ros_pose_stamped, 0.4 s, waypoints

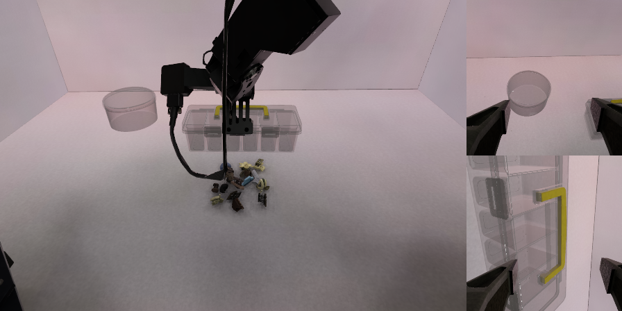R 363 5 126, 79 -1 -61, 61 -1 79, 69. L 270 268 335, 90 -12 -42, -9 -99 9, 69. Camera -101 11 337, 81 1 -59, 1 -100 -1
right_pose: {position: {x: 0.3633, y: 0.0049, z: 0.1256}, orientation: {x: 0.641, y: 0.629, z: 0.309, w: 0.314}}
right_gripper: {position: 0.0688}
left_pose: {position: {x: 0.2700, y: 0.2681, z: 0.3354}, orientation: {x: 0.843, y: -0.012, z: 0.534, w: 0.064}}
left_gripper: {position: 0.0688}

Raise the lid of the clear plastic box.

right_pose: {position: {x: 0.3624, y: 0.0032, z: 0.1116}, orientation: {x: 0.641, y: 0.629, z: 0.307, w: 0.315}}
left_pose: {position: {x: 0.2701, y: 0.2682, z: 0.3354}, orientation: {x: 0.843, y: -0.013, z: 0.534, w: 0.064}}
